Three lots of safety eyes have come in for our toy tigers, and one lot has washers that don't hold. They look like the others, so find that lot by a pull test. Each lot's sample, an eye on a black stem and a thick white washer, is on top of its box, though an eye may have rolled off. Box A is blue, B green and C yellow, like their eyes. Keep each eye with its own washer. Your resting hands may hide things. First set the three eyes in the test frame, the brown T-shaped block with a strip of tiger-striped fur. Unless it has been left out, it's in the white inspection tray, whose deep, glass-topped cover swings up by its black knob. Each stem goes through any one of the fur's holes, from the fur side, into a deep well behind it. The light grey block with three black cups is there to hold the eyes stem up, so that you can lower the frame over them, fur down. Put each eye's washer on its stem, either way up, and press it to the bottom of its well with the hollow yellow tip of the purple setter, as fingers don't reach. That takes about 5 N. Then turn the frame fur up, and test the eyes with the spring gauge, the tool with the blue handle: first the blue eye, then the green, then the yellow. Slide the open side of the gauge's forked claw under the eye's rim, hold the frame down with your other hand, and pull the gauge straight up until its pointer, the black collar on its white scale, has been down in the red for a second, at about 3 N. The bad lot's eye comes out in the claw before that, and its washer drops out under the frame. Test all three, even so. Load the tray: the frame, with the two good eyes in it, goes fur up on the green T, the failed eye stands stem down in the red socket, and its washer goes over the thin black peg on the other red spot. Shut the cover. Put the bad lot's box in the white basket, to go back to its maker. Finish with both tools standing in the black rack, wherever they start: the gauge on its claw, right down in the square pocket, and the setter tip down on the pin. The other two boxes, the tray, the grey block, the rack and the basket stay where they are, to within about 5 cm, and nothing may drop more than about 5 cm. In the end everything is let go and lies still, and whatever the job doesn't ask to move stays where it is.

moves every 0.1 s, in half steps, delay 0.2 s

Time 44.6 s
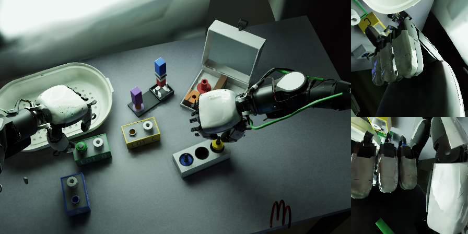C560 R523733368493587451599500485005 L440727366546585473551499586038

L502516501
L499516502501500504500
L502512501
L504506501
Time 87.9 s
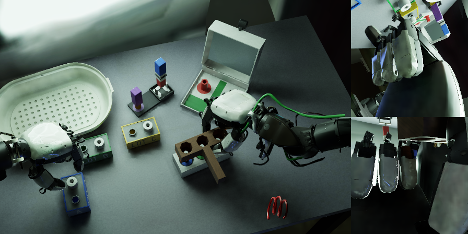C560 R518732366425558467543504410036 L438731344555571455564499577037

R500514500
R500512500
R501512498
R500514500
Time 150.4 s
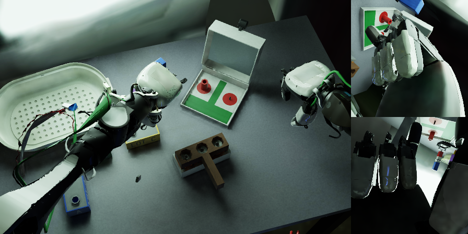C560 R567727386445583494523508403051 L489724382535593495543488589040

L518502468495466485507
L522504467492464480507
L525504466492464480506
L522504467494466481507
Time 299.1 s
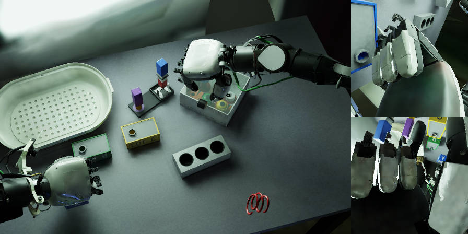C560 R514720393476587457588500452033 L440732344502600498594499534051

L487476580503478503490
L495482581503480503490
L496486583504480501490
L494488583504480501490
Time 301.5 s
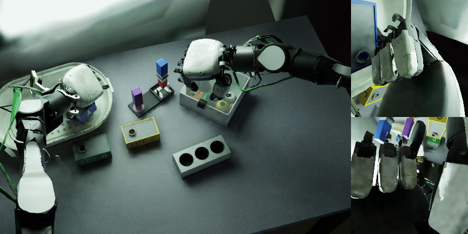C560 R513720393476587457588500452033 L433742399499600500563500578051

L504514501
L502508501
hold
hold
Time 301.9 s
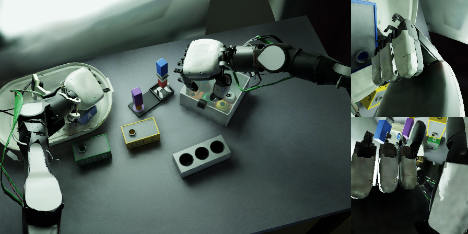C560 R513720393476587457588500452033 L433745399499600500563501578051

hold
hold
L499498502501500498521
L499498502501500498521
L499500502500500500517
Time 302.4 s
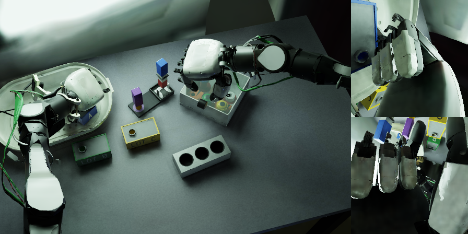C560 R513720393476587457588500452033 L433745399500600500563500578051

L502502501500500500510
L502500501500500500507
L502500501500500500506
L498500499500500500505
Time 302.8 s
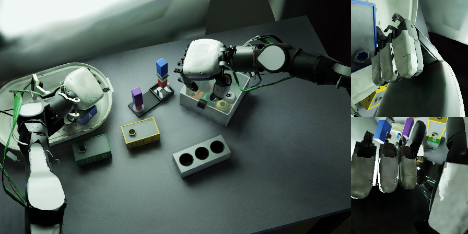C560 R513720393476587457588500452033 L433745399500600500563500578060

L498500499500500500505
L500490500500500500505
L501480498500500500505
L500462500
L494448500
L487438500
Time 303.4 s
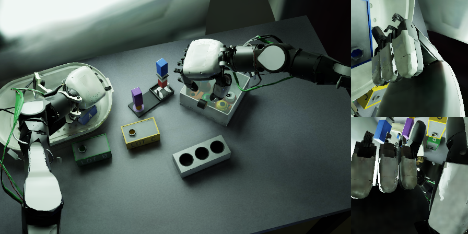C560 R513720393476587457588500452033 L435742399501600500563499577062

L488438498
L491440497
L491442497
L492464499
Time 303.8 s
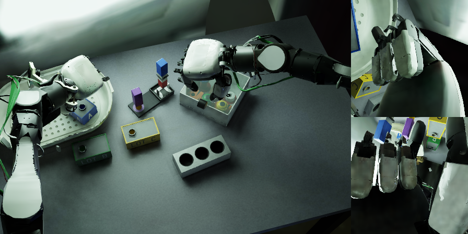C560 R513720393476587457588500452033 L434731399501600500563499578062

L492484499
L495500496
hold
hold
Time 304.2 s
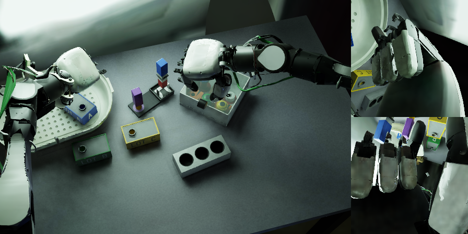C560 R513720393476587457588500452033 L434726399500600501563499578062

hold
hold
hold
hold
hold
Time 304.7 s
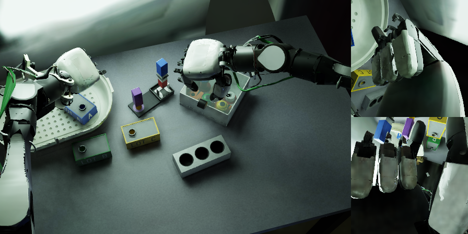C560 R513720393476587457588500452033 L433726399500600501563499578062

hold
hold
hold
hold
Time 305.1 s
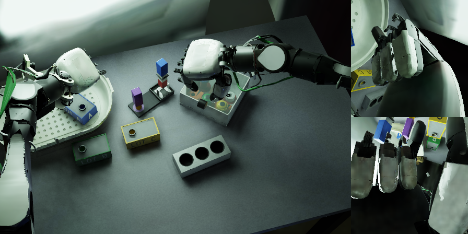C560 R513720393476587457588500452033 L433726399500600501563499578062

hold
hold
hold
hold
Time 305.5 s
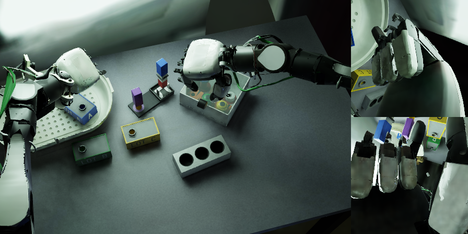C560 R513720393476587457588500452033 L433726399500600501563499578062

hold
hold
hold
hold
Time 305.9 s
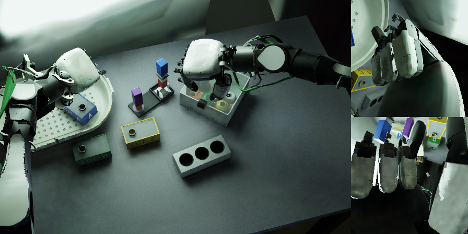C560 R513720393476587457588500452033 L433726399500600501563499578062

done
